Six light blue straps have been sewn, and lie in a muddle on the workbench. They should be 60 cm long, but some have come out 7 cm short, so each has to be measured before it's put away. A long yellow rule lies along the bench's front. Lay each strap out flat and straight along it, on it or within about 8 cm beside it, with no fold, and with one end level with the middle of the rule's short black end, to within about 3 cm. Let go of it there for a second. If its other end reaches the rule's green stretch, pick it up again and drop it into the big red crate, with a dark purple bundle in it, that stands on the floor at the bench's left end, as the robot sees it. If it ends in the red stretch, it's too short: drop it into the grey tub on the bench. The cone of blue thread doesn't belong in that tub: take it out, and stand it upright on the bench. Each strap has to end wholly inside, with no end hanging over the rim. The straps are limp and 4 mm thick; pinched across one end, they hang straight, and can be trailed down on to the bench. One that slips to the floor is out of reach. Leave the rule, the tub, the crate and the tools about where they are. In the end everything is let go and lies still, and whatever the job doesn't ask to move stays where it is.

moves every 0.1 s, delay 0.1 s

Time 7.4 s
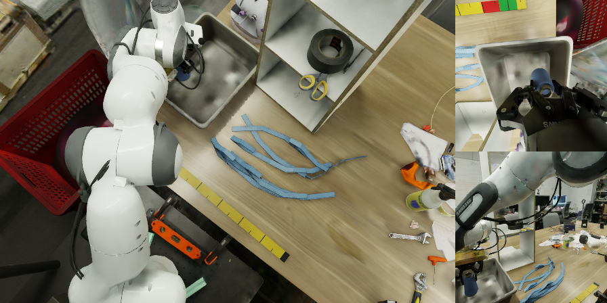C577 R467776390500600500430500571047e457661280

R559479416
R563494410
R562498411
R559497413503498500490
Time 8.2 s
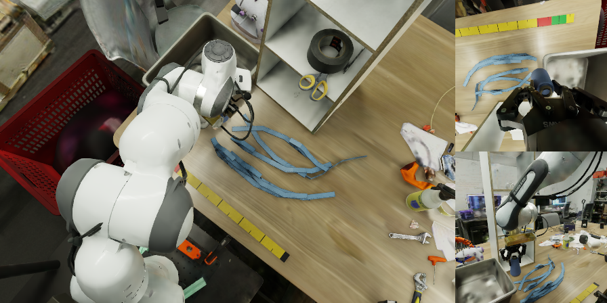C577 R505773343500600495430503571047e465641255

R556491422505498500490
R556492423505498500490
R556492425505498499490
R556492426505498499490
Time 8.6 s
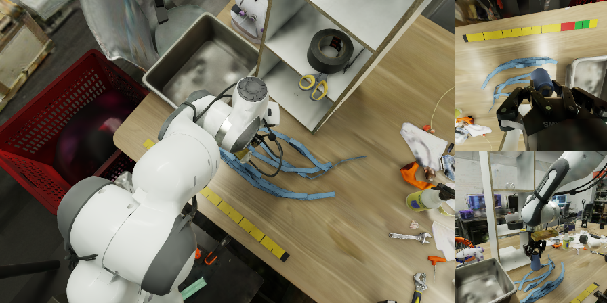C577 R523772318499600496430502571047e467636244

R556492427505498499490
R557492428505498499490
R558493428505498498490
R559493429504498498490
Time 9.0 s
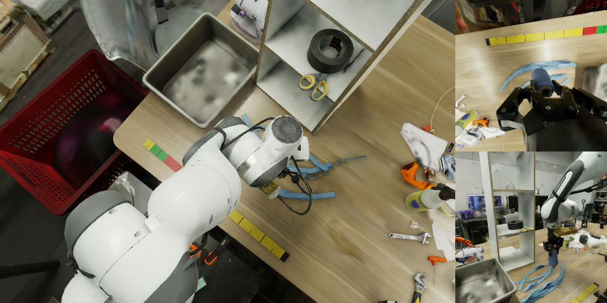C577 R540772295498600496430502571047e470634237

R560494430504498498490
R561494431504498498490
R562494431504498498490
R565495431503498498490
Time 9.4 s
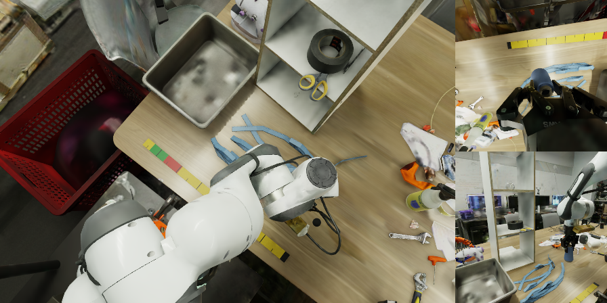C577 R557771271498600498430500571047e474634232

R568496431502498498490
R570499431
R571500431
R572501430
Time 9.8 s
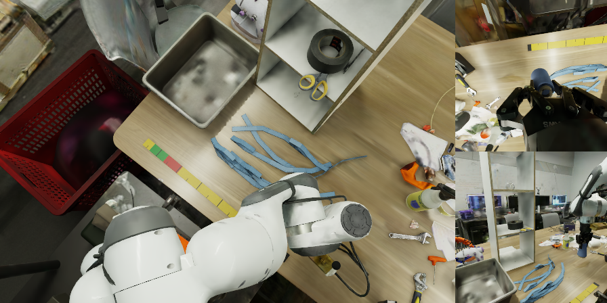C577 R576770246499600500430500572047e482637230

R571511432
R570521433
R556549451
R542573468
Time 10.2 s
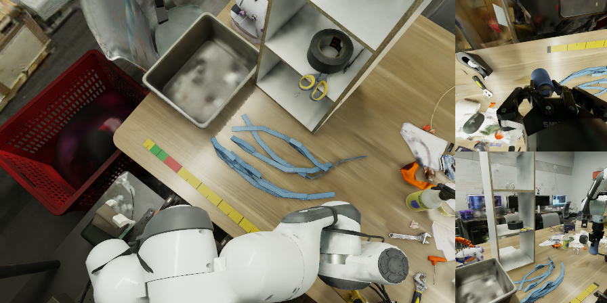C577 R590774228499600500430499572047e492643231

R528588487
R522594498499497498490
R519576501499498497490
R519557499500498496490
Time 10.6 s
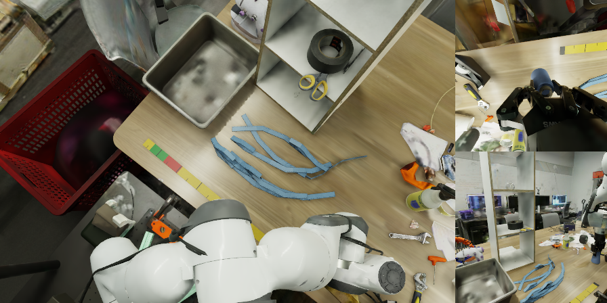C577 R592802226496600499430498571047e507656235

R520535497500498496490
R520522496501498495490
R520514496501499495490
R518511496501499495490
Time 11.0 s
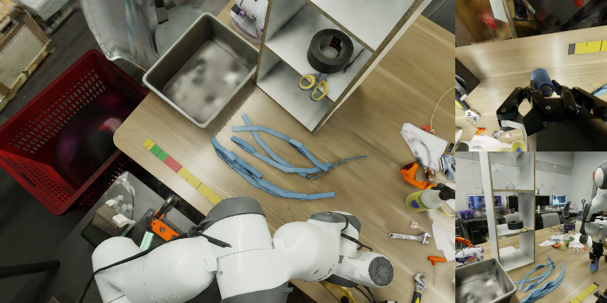C577 R593810226496600499430498571047e512663237

R516507496501499496490
R515505497501498496490
R514502497501498496490
R514501497501499496490
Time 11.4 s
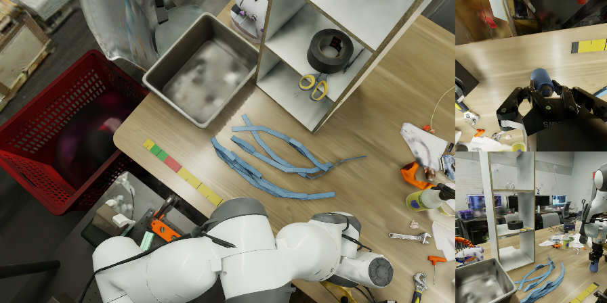C577 R594812226496600499430498571047e514664236

R513500497501499496490
R513501496501499496490
R511501496500499496490
R507501497
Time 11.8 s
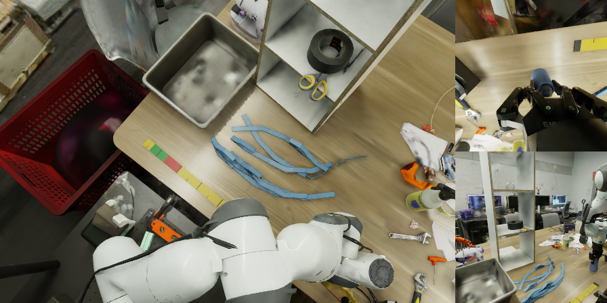C577 R596812225499600500429499571047e514665236

R503501499
hold
hold
hold
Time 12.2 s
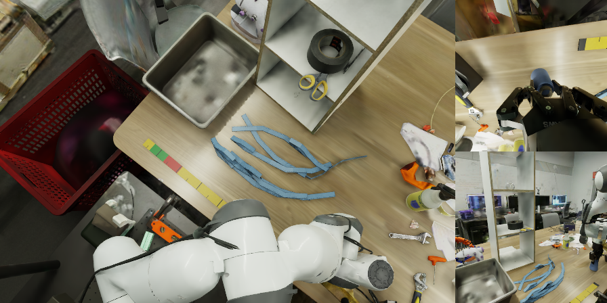C577 R597812225500600500429500570047e515665236

hold
hold
R500499500500500500519
R499500500500500500519
R500499500500500500519
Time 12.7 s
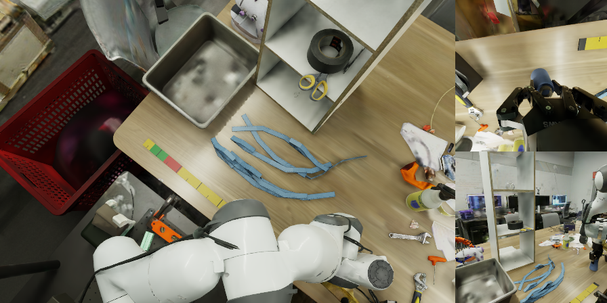C577 R597812225500600500429500570057e515665236

R499500500500500500513
R499484500500500500505
R498468500
R498448500
